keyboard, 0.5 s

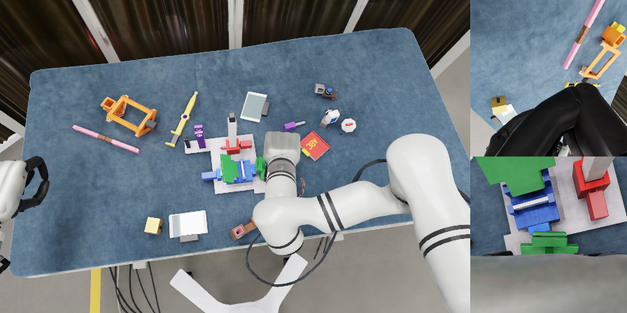R 84 716 254, -37 92 -9, 10 13 99, 84, tips -24 79 127, -34 149 136, -30 86 77, -42 86 60, -61 81 54. L -375 581 173, 42 83 37, -3 -40 92, 0, tips 6 96 101, 31 103 134, 31 83 84, 45 84 67, 61 81 58. Camera 760, 0 93 36, 100 0 0

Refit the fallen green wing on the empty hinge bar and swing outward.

R> a5 f12 s1 z7
